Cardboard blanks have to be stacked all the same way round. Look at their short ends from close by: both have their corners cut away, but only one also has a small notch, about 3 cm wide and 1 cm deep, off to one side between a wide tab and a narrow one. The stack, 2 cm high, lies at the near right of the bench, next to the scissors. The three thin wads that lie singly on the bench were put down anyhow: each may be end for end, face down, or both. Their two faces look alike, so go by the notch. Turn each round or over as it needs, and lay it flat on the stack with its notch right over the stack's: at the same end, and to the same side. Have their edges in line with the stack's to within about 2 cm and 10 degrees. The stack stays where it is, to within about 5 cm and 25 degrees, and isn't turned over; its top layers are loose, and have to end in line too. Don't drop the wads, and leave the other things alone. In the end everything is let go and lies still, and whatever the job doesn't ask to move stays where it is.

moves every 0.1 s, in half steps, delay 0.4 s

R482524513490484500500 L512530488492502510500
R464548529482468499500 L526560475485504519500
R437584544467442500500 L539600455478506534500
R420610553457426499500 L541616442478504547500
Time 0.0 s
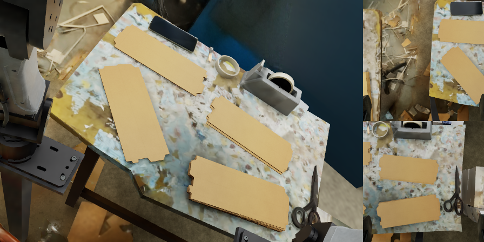C552 R647569331514588545594502467099 L495566380513586549595503470098

R410620554455418496500 L534622437483502556500
R408622553456414491500 L526622441490502561500
R409620550462412490500 L521622444499502561492
R411620548465412488500 L521622448504504560492
R413622548469414487500 L522624450512506559492
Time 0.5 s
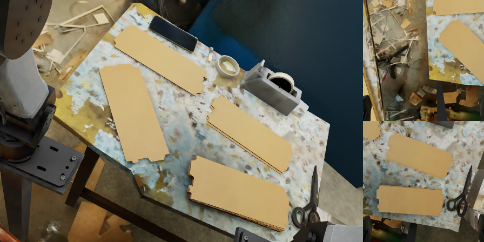C552 R636581338502595533600500496099 L504585372501594533590513459098

R411622546472414489500 L523628447516510556500
R413622546476416488500 L523626445525516550495
R412622544478416488500 L525624445530520543500
R411620546484418489495 L527622443534526535494
R409616548488418490495 L526622441537530528500
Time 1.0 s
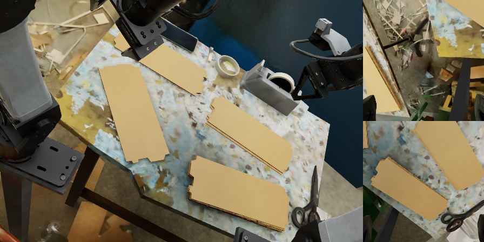C552 R616606350496600507586500551099 L513613357469591529571542444088

R408612553494420491500 L526622439538536518494
R408612553497420492500 L526624439537540512500
R405614549499422492500 L526624439533546502495
R407618547501422492500 L527624436532550496500
R406620545503422491500 L525626435527554491494
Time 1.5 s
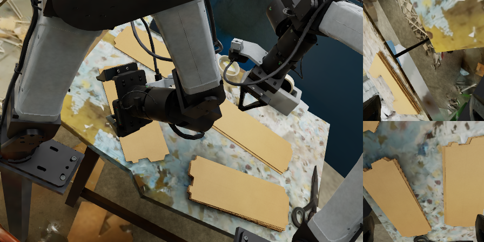C552 R596632359503600492549506587094 L519642340452574548539567436080

R406620543505420491500 L525628435524558486500
R411616538507426491500 L525612443519552482491
R418612533507430491500 L522596451515546481494
R445592520505448491500 L514552477512526486500
R470576513503464491500 L508518497508512490500
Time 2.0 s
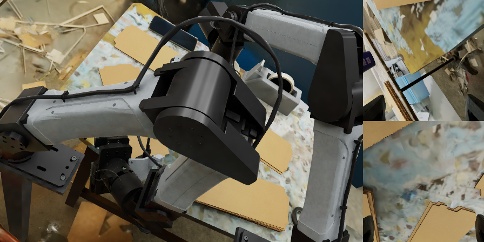C552 R576657368510599496502504600094 L522669325471561574509579439071

R492554503499480494500 L500492510510504496500
R498542500497488494500 L495486517512502500500
R502534498497494496500 L491482518513502504500
R503530493495496495500 L489480520513502506500
R506528489493498495500 L487482519512500508500
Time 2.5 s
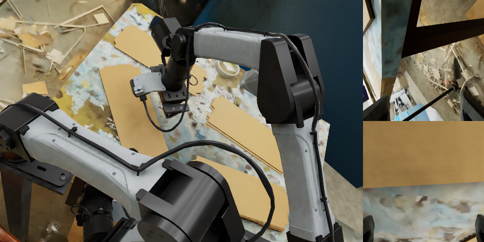C552 R562676373513599505467499594094 L526686315497561579502580439064

R508528486493498495500 L487484517512500508500
R510526486491498495500 L488488512507500507500
R510526486491498495500 L491494508505500505500
R509526484491498493500 L494498503
R507526483491498495500
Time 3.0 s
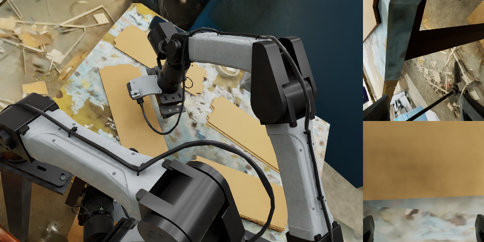C552 R561680375513599508465497594094 L527685316498559581503581441064

R507520484491498495500
R509516484491498495500
R507516484491498495500
R507516484491498495500
R507516484491498495500
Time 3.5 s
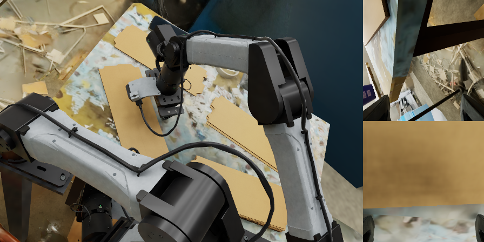C552 R561682375513599508465497593094 L525684317497556583501583444064

R509516484493498495500
R509514484493498495500
R509514484493500495500
R509514484493500495500
R509514484495500497500
R510514486
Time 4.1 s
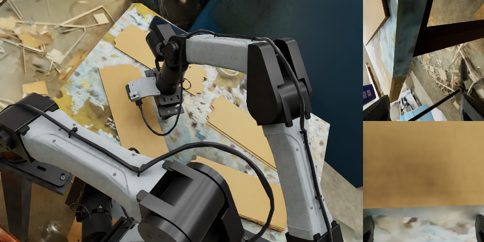C552 R561682375513599508464498593094 L525684317497556583501583444064

R510514486
R508514486
R507512484
R508512486
R510514486
R505512483
R499510482
R492510479
R488508478
R477508474
R469508471494500499500
R460508468494502501500
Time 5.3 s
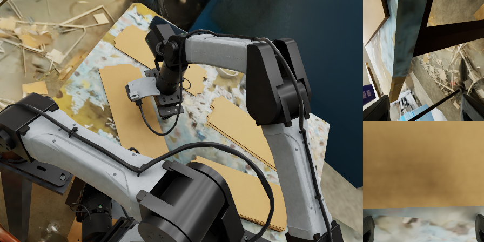C552 R561683375514599507464498593094 L525684317497556583501583444064

R454506469494504503500
R448506470495506505500
R442506470495504507500
R437506466495504509500
R433506463494502511500
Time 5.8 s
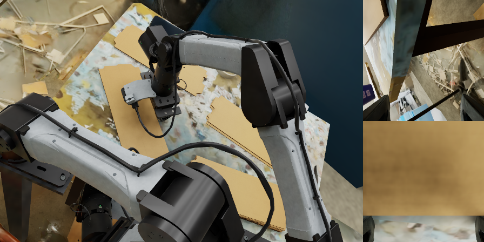C552 R559683373518598507462500592094 L525684317497556583501583444064

R431506463494504511500
R431506465494506511500
R431506465494508511500
R431506463494508513500
R431506463494510513500
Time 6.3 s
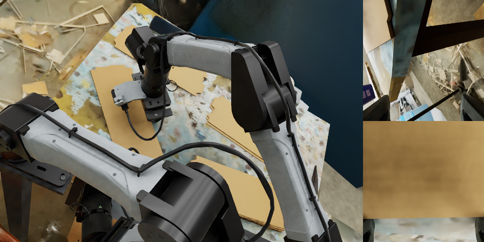C552 R553683370520598508463500593094 L525684317497556583501583444064

R431506463494510513500
R429506464494512513500
R429506464494512513500
R429506464494514513500
R429506464494516513500
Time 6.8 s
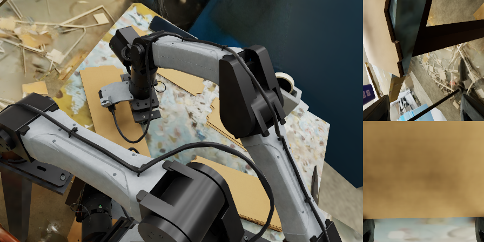C552 R546683367521597508465500594094 L525684317497556583501583444064

R431506463494516513500
R431506463495516515500
R437504466495516515500
R442504470495516515500
R455496475494514513500
